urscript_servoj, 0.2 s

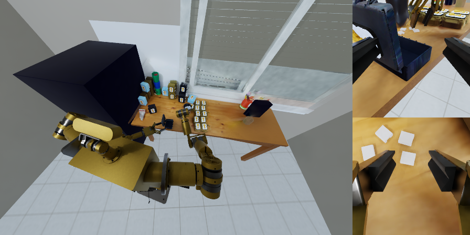R joints -51 90 75 -77 -11 92 39, 612 -196 35, 50 -10 -86, -21 -98 -1, 44. L joints 65 72 -1 -89 59 54 -99, 425 2 87, 74 -63 -22, -65 -76 0, 80. Camera -88 -302 1031, 57 17 -80, 30 -95 0
servoj([-0.8920, 1.5699, 1.3067, -1.3519, -0.1896, 1.6088, 0.6765]) # right
rq_move(131) # right
servoj([1.1375, 1.2592, -0.0226, -1.5594, 1.0236, 0.9385, -1.7315]) # left
rq_move(30) # left

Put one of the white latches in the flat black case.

servoj([-0.8217, 1.6260, 1.3446, -1.1594, -0.2448, 1.5507, 0.7398]) # right
rq_move(145) # right
rq_move(26) # left
